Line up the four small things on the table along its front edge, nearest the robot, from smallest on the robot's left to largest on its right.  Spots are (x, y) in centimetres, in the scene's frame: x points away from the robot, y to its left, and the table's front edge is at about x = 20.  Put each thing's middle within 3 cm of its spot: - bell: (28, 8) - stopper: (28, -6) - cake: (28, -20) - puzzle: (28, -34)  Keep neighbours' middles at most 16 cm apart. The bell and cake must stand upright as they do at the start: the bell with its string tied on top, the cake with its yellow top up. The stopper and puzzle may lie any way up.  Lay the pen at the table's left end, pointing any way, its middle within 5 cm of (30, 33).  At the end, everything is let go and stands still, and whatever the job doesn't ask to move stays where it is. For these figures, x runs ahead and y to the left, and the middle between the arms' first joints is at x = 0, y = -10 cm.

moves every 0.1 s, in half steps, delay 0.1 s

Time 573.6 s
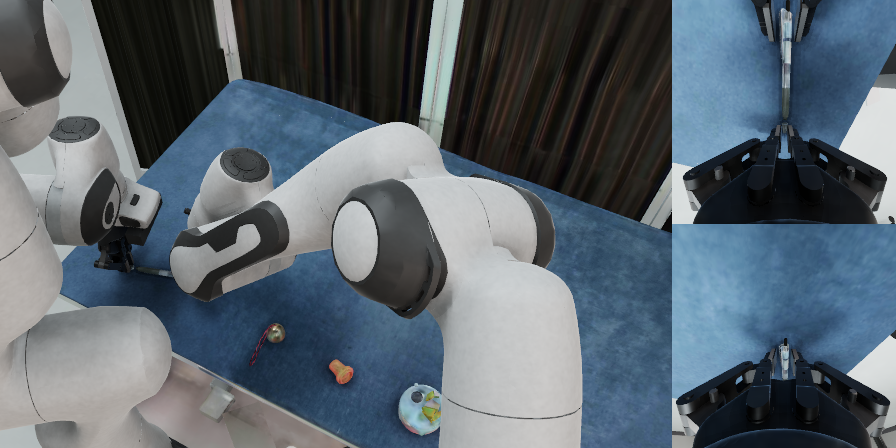C552 R437739405462592507482500402018e527616335 L407740410496600501483500401009e418582355

hold
hold
hold
hold
R499502498
R499502498500500500492
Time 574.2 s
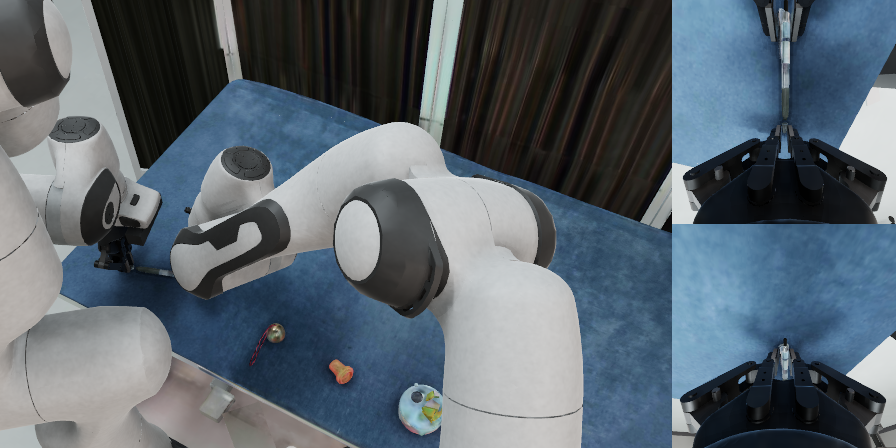C552 R437739405461592506483499401015e527617335 L407740410496600501483500401009e418582355

R499502498500500500492
R499502498500500500493
R499502498500500500493
R499502498500500500493
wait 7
L503500501
L504500500
L506500499
L505500497
L505500497
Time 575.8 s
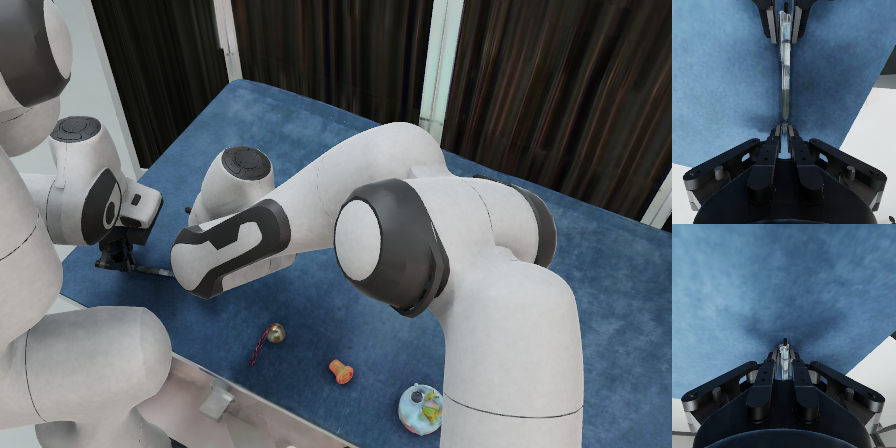C552 R437739405461592506483499401014e527617335 L407740410496600501483500401009e418582355

L504498498
L504498500
L504500500
L505500497
L505500497
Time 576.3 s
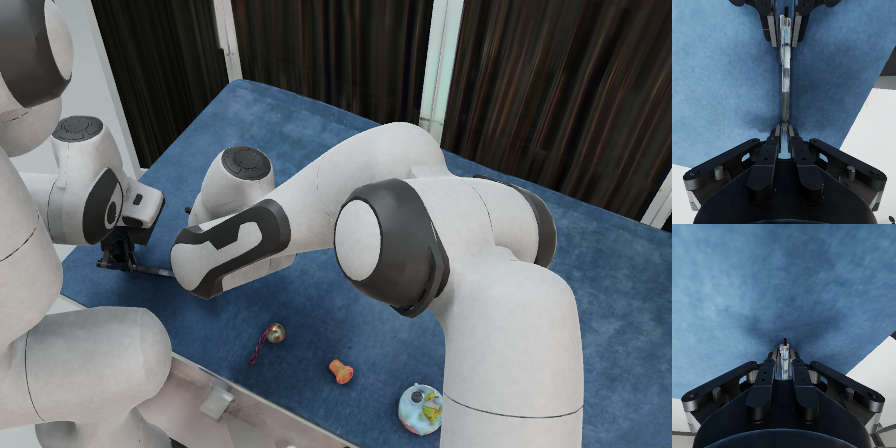C552 R437739405461592506483499401014e527617335 L408740410496600500483500401009e418581355

L505500497
L504500500
L504500500
L504500500
L504500500
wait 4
L500500500
L502500499
L504500498
L504500498
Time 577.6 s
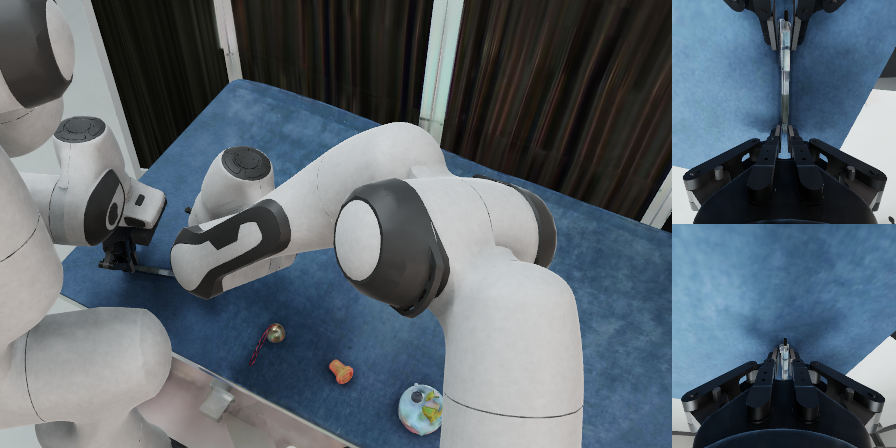C552 R437739405461592506483499401014e527617335 L409740410496600501483500401009e418581355

L504500498
L505500497
L506500499
L508500498
L508500498
L508500498
L508500498
L508500498
L508500498
L508500498
L508500498
L508500498
L508500498
L508500498
L508500498
L508500498
L508500498
L508500498
L510502497
L510502497
L512502496
L512502496
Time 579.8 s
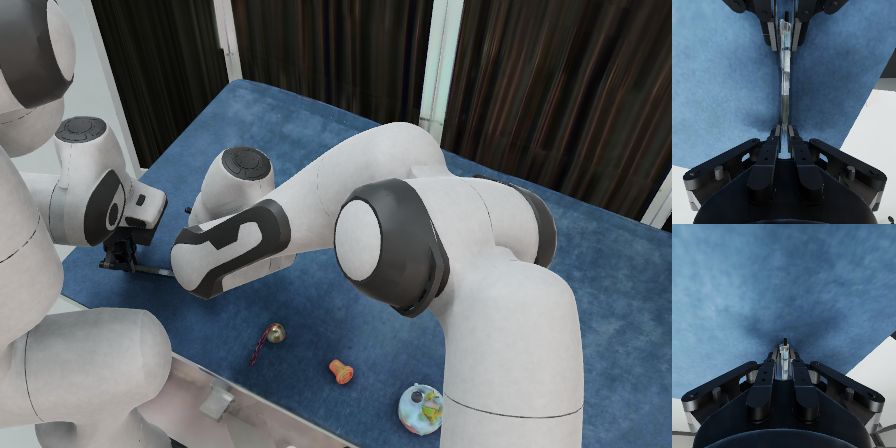C552 R437739405461592506483499401014e527617335 L409740410496600501483500401009e419581354

L514502497
L513502498
R497502499 L512502496
R496502500 L510502497
R496502500 L510502497
R496502500 L510502497
R496502500 L510502497
R496502500 L510502497
R496502500 L510502497
R496502500 L510502497
R496502500 L510502497
R496502500 L510502497
R496502500 L510502497
R496502500 L510502497
R496502500 L508500498
R496502500 L504500498
R496502500 L502500499
R496502500 L500500500
R496502500 L499500498
R496502500 L497500499
R496502500500500500514
